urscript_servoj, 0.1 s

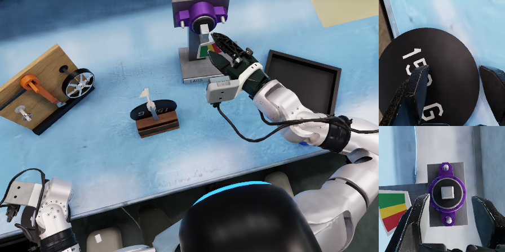R joints -49 -70 42 -40 -8 38 6, 364 -76 256, 88 47 -8, 14 -8 99, 43. L joints 0 42 17 -4 -97 32 85, 166 406 16, 3 59 -81, 94 -30 -19, 50. Camera 80 40 720, 27 -6 -96, -23 -97 0
servoj([-0.8472, -1.2153, 0.7324, -0.6941, -0.1327, 0.6703, 0.1085]) # right
rq_move(120) # right
servoj([0.0009, 0.7369, 0.2911, -0.0654, -1.6912, 0.5519, 1.4825]) # left
rq_move(98) # left

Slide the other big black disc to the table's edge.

servoj([-0.8983, -1.2018, 0.8011, -0.6763, -0.2213, 0.7376, 0.1324]) # right
rq_move(117) # right
rq_move(99) # left
